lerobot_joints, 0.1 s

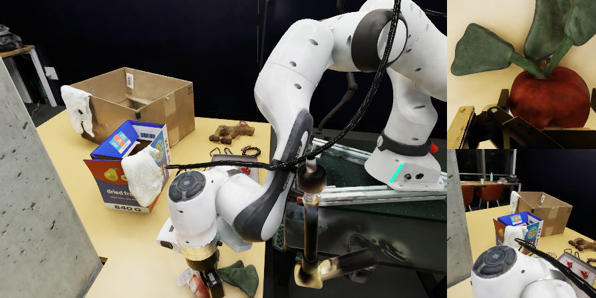R joints 27 59 15 -86 -20 138 11, 514 432 38, -6 -4 -100, -64 77 0, 89. Camera 404 752 683, 17 -80 -57, -98 -21 0
{"j1.pos": 26.8, "j2.pos": 59.3, "j3.pos": 15.0, "j4.pos": -86.0, "j5.pos": -20.4, "j6.pos": 138.4, "j7.pos": 11.1, "grip.pos": 100}

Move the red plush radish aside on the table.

{"j1.pos": 26.8, "j2.pos": 59.3, "j3.pos": 15.0, "j4.pos": -86.1, "j5.pos": -20.4, "j6.pos": 138.4, "j7.pos": 11.1, "grip.pos": 95}
